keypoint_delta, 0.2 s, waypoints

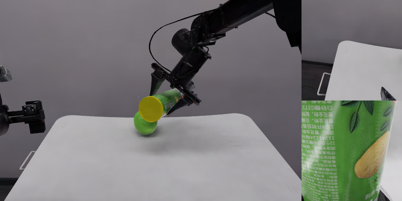R 28 310 638, -54 84 3, 73 49 -48, 65. L -285 250 460, -5 31 95, 99 -9 8, 88. Camera 447, 0 42 91, 100 0 0

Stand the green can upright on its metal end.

R473482468501480514418450532 L507449515513537481513533491
